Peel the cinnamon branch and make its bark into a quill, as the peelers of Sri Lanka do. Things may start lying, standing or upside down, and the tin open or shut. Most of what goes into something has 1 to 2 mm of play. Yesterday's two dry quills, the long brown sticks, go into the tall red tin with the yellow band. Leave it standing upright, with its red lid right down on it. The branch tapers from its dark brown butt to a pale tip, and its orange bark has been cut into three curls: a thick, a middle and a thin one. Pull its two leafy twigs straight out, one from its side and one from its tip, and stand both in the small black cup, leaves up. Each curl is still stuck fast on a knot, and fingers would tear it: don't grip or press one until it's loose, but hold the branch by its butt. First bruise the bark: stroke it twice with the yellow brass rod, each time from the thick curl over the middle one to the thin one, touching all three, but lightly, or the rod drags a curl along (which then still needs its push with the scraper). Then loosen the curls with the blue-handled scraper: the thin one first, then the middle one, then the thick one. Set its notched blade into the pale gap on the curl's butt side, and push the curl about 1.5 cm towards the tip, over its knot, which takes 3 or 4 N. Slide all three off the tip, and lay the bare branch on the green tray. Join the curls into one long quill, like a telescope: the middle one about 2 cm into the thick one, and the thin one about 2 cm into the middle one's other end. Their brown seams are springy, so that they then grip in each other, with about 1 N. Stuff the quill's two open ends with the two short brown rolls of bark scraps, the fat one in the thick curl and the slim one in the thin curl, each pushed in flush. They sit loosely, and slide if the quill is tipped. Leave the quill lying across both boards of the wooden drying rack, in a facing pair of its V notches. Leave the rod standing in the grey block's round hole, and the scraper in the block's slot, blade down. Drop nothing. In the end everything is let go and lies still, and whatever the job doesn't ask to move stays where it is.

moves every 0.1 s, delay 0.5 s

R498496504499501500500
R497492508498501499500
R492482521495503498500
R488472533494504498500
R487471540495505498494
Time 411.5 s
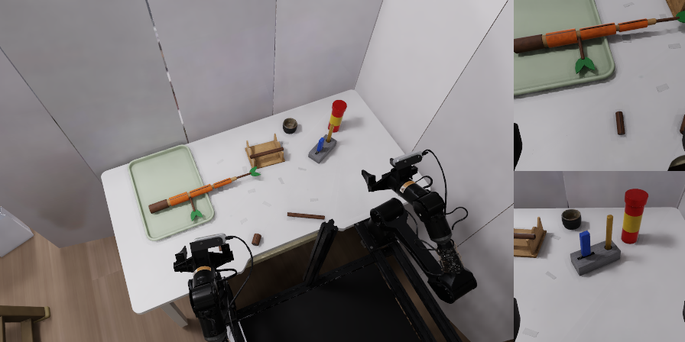C558 R592754410465543584592499539100 L456765349486560579598499518100

R487474542495505498494
R489477543495505498500
R493483532497504498500
R494487533498504499500
R493490537497504499500
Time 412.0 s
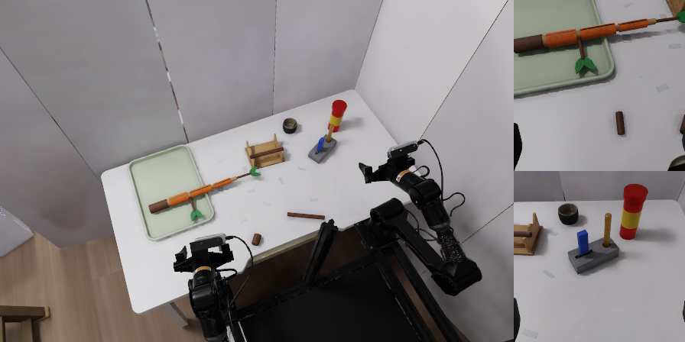C558 R589750416469550580593499537099 L456765349486560579598499518100

R490491544496503498500
R491492534
R492495534498501499500
R493498538497502499500
R491500544496503499500
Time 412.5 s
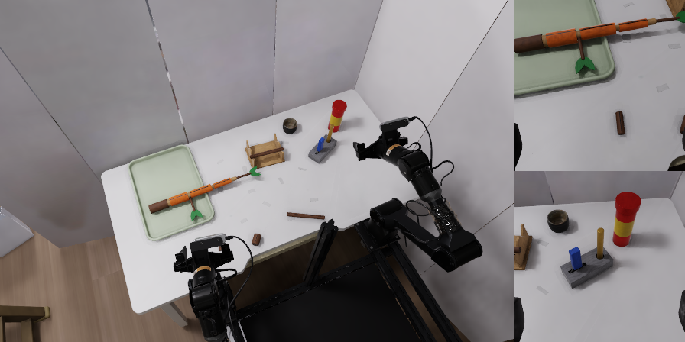C558 R586744430476558578595499531095 L456765349486560579598499518100

R493500534498502499500
R494503534498503500494
R496507538498503499494
R496507544498504499500
R498505535499503499500
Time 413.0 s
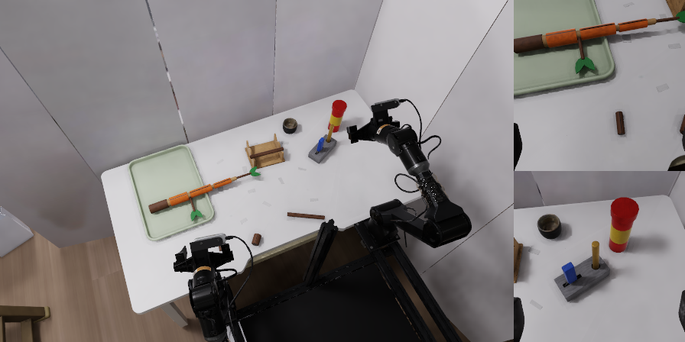C558 R583744445479564574596499528095 L456765349486560579598499518100

R499509535498503499500
R500510537498503499500
R499514542498504499500
R500511532499503499500
R501513532499503500500
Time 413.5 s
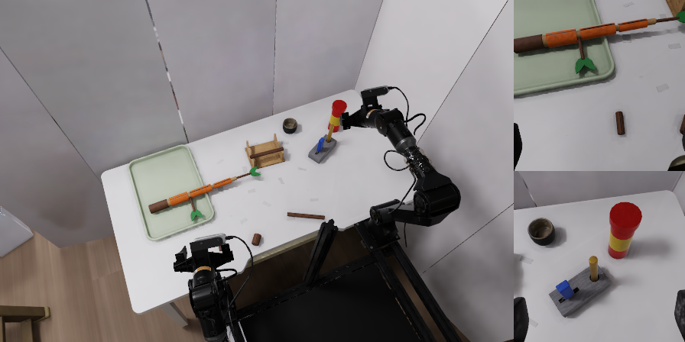C558 R579748459482570569597500525089 L456765349486560579598499518100

R502516534498503499500
R502520540498503499500
R501515530
R503517529499503500500
R503519531499503500500
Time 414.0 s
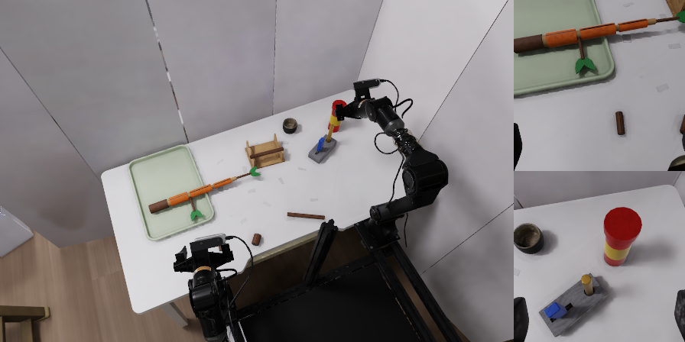C558 R578755471485574566598500522089 L456765349486560579598499518100

R504523534498503500500
R503518528499503500500
R503516524499503500500
R503513521
R504512520500502500500
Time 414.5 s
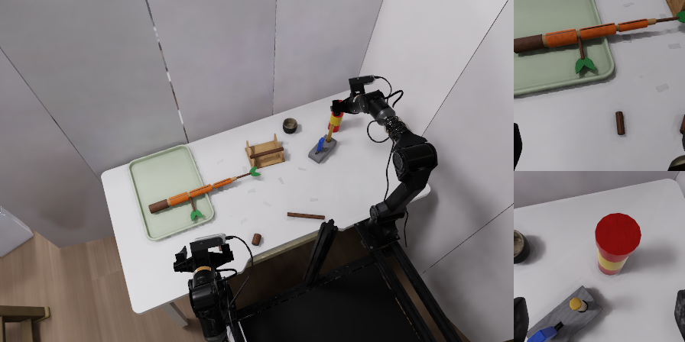C558 R579764483488578562598500519089 L456765349486560579598499518100

R505511518
R504508515500501500500
R503505513
R503504512
R502503511501501500500
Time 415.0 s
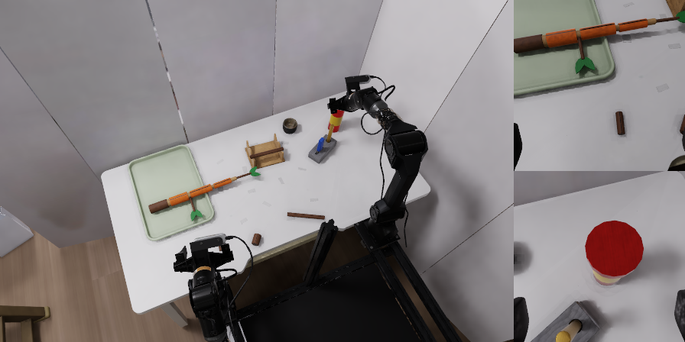C558 R579773492490580559599500516089 L456765349486560579598499518100

R502504511
R502504511
R502502509
R503499508
R503497506
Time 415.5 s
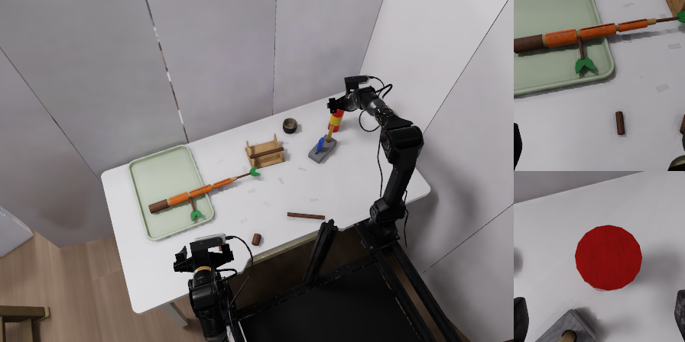C558 R580778495492582557599500514089 L456765349486560579598499518100

R503496506
R502497506
R502496506
R502497505
R502497505
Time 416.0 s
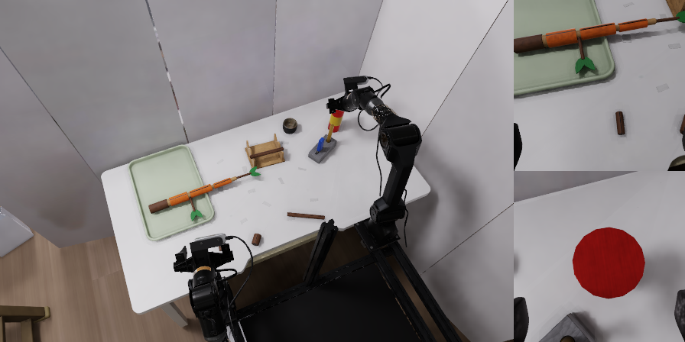C558 R580780497492582557599500514089 L456765349486560579598499518100

R502497505
R502497505
R502497505
R502497505
R502497504
R501498503
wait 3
R500502502
R500504504
R500509507500500500494
R500512510500500500494
R500515512500500500493
R500515512500500500495
R500513511
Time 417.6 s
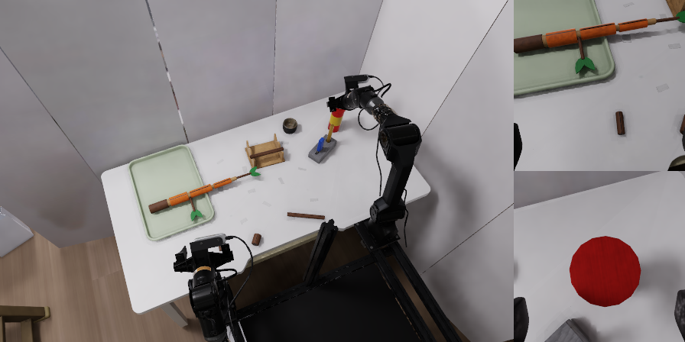C558 R581780498492581558599500514089 L456765349486560579598499518100

R500508507
R499506506
R499505505
R500506506
R500507506
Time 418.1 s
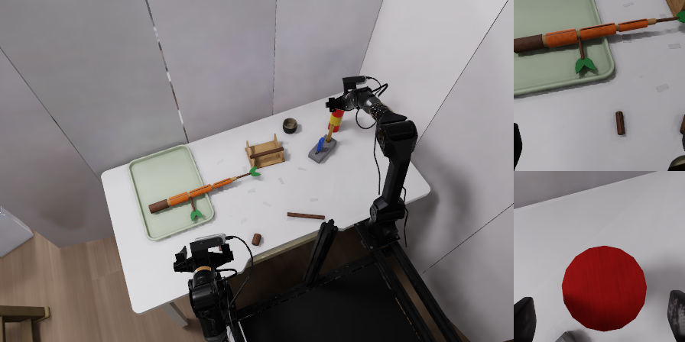C558 R581785502492581558599500513080 L456765349486560579598499518100

R500505504
R499504504
R499504504
R499502503
hold
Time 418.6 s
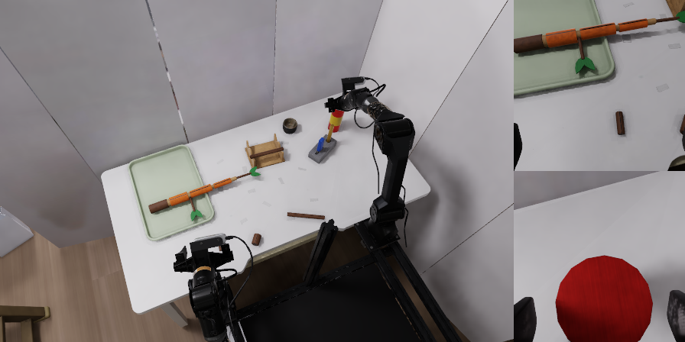C558 R581788505492581558599500513080 L456765349486560579598499518100

hold
hold
R500500500500500500468
R500500500500500500468
R500500500500500500482
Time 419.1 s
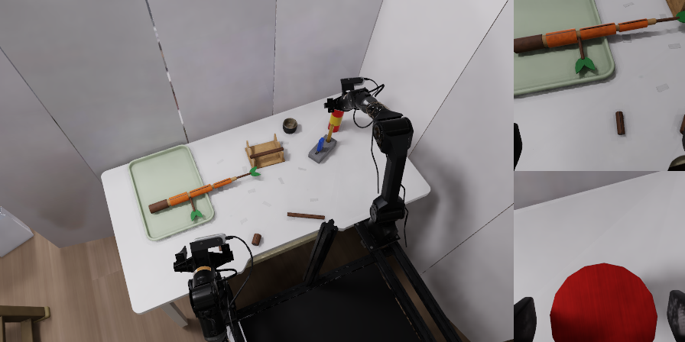C558 R581790506492581558599500513080 L456765349486560579598499518100

R500500500500500500490
R500500500500500500490
R500500500500500500490
R500496500
R500492500
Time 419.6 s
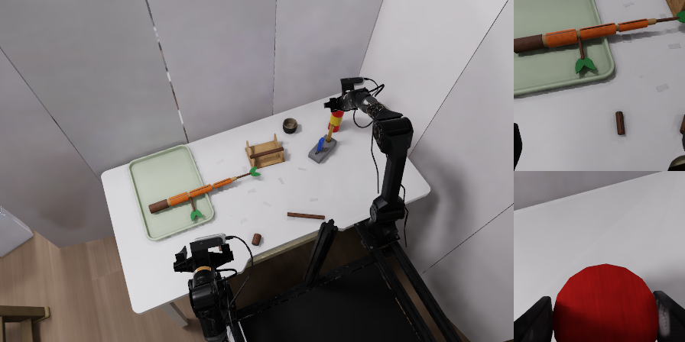C558 R581790507492581558599500513059 L456765349486560579598499518100

R503481498
R505471495
R512463488501500498490
R518460483501500497490
R522476473501500497490
R524495465500498496490
R516505472499498497490
R512515475
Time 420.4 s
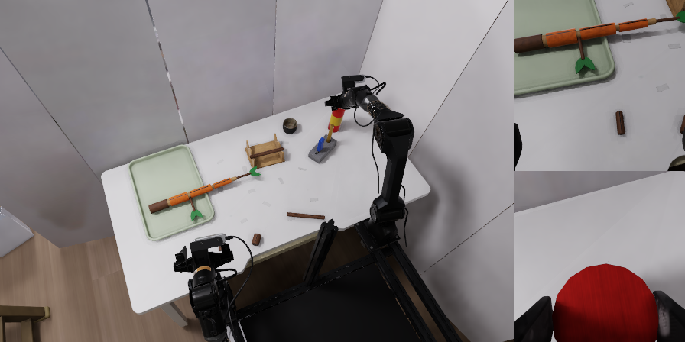C558 R581786506492581557599500513059 L456765349486560579598499518100

R509519475
R511524472501498499490
R512528473
R512530475501499498490
R511530478
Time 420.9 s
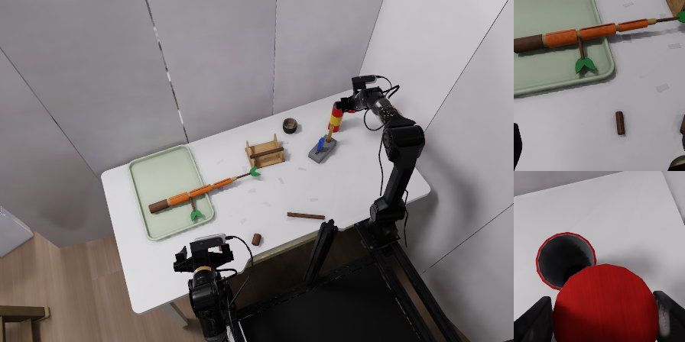C558 R589780496495581558599496514059 L456765349486560579598499518100

R509532480
R508534482502500498490
R506536483
R501539481500499501490
R498538480500497502490
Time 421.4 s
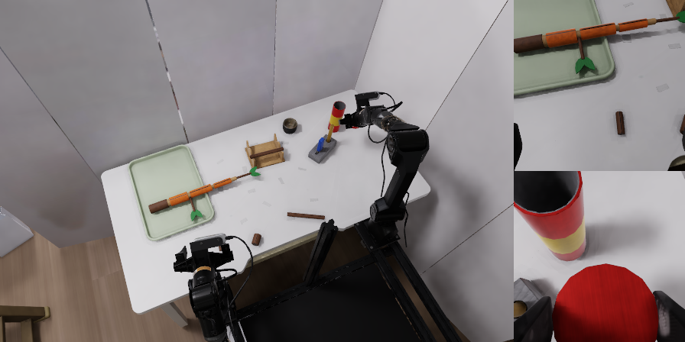C558 R593792486495582557599495515059 L456765349486560579598499518100

R495534480499496504490
R495523486499497504490
R495519488499497503490
R495517490499498503490
R496518489499499502490
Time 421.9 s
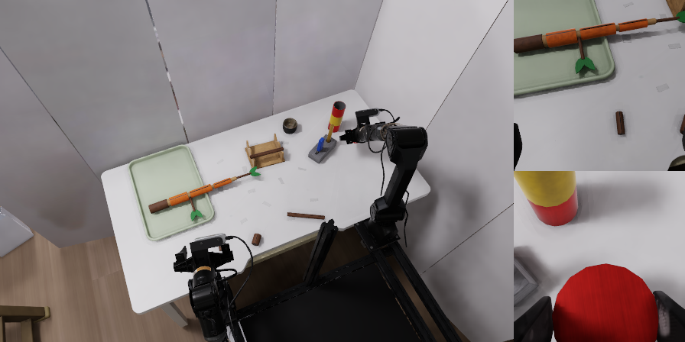C558 R596806478496581559599494515059 L456765349486560579598499518100

R496517489499499502490
R497513490
R498511492
R499511494
R499511495
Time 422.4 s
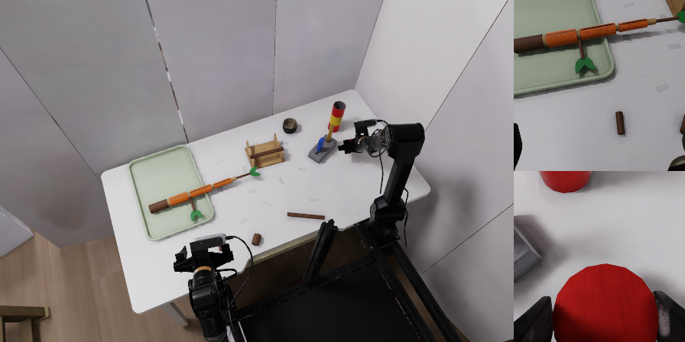C558 R594815474490581558598498519059 L456765349486560579598499518100

R499511494498499500490
R499510494
R499510494
R499507495
R500505495
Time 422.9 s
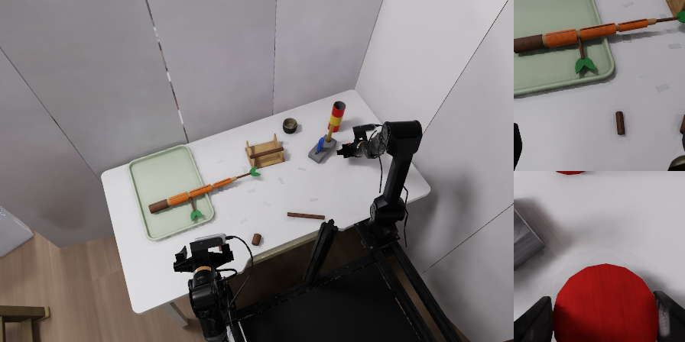C558 R593819473489580558598500519059 L456765349486560579598499518100

R500503495499499500530
R500503495499500500530
R500503495499500500520
R500503495
R500503494
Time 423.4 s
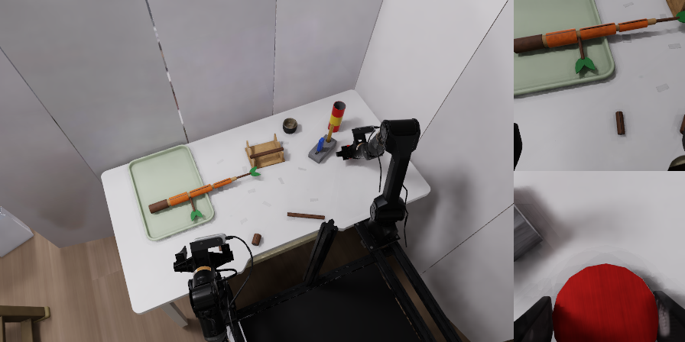C558 R593822472488581558598500520059 L456765349486560579598499518100

R500504494
R500504494
R500504494
R500504494
R500504494
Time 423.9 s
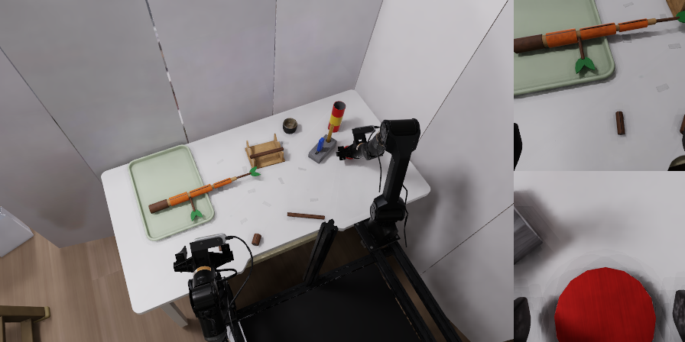C558 R593822473488580558598500520087 L456765349486560579598499518100

R500503494
R500502496
R500501498
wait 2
R500496496
R501492493
R500484488499499499495
R499477485499498498495
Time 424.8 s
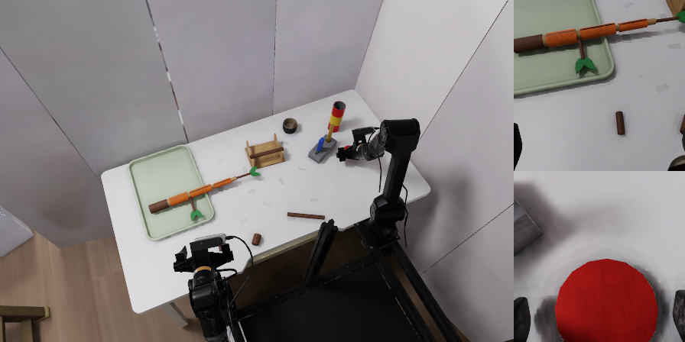C558 R593822471488581557598500520087 L456765349486560579598499518100

R491476484497495496474
R482478485495492493476
R469484487492488492465
R461488490491485491476
R469491495493489493487
R468492494493489494492
R465493491493488495493
